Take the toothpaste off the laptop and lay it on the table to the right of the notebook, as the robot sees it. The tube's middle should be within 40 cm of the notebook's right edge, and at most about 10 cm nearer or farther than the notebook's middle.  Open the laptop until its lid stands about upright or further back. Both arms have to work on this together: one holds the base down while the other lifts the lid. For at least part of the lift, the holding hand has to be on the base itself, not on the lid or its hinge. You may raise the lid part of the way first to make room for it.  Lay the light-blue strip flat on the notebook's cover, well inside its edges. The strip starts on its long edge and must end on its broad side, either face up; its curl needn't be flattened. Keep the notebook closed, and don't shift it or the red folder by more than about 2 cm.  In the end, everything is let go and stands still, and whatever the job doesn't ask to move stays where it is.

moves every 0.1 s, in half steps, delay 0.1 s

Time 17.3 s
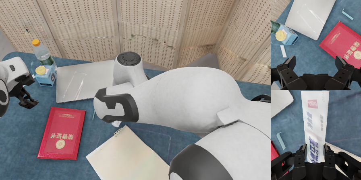C560 R488704341489599495592508462034e537569263 L403674346504596529556522420085e423560227

R543480478503502506490 L499520508498494527500
R547480477503502506490 L501522510496494527500
R551480476503502506490 L500524512496494527500
R562482471503502504490 L500524514496492531500
R546482481 L502522516497496523500
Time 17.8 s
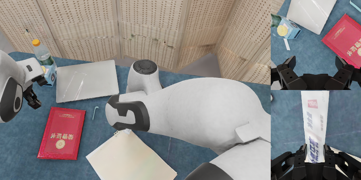C560 R498705334490599494591507458034e540566256 L404675346487596526556529422085e429560229

R550482481505502503490 L505522520497496525500
R552480480505502505490 L505522521496496527500
R563482475505504503490 L508522525496492529500
R548480485 L508520525495494521500
R552480482505502503490 L512520527495494521500
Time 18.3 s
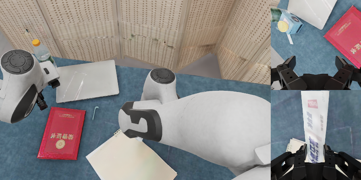C560 R513705325491599494589505454034e542563248 L406678346468592524553538424085e435560233

R554480482505502505490 L512520527493494523500
R563482477505502503490 L514524528494494527500
R547482487 L514520528495496521500
R551482487505502503490 L521524531498500516500
R554482484505502503490 L521526531502502514500
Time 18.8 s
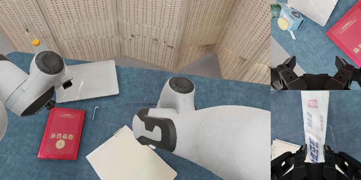C560 R525706318492599493587504451034e544561241 L408679348453586520550544425085e438560238

R564482481505502503490 L525530533506504515500
R549482489505500505490 L520526527503504510500
R553482488505502503490 L528530528509510505500
R557482486505502503490 L531530532514514502500
R566482480505502503490 L537536535520518501500
